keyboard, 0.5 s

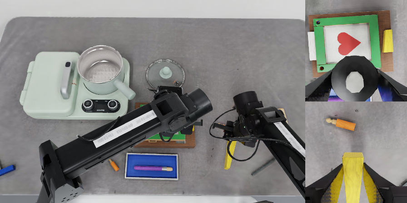R 289 771 245, 4 99 14, 96 0 -30, 25. L 66 683 261, 3 94 34, 100 -1 -7, 52. Camera 849, 2 90 44, 100 -3 0

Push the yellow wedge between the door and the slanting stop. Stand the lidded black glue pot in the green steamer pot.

R> a35 r14 w42 q3 x25 L> a43 r20 w40 e2 l1 x41
